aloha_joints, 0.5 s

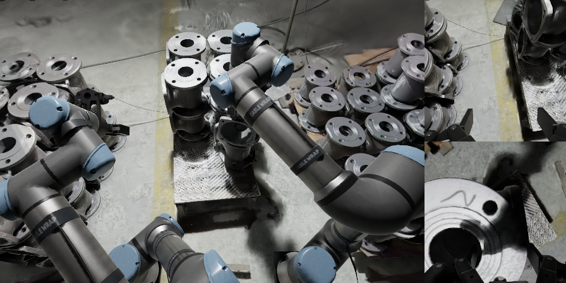R joints -51 -97 -74 -99 90 -205, 500 -70 391, 0 0 -100, -90 44 0, 73. L joints -45 -52 -111 -86 70 41, 370 356 423, 48 0 -88, -1 -100 -1, 88. Camera -99 9 1069, 56 2 -83, 1 -100 -1
[-0.792, -0.911, -1.936, -1.498, 1.228, 0.721, 1.00, -0.888, -1.687, -1.289, -1.733, 1.571, -3.577, 0.83]

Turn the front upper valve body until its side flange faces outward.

[-0.792, -0.911, -1.936, -1.498, 1.228, 0.721, 1.00, -0.898, -1.678, -1.297, -1.734, 1.572, -3.959, 0.82]
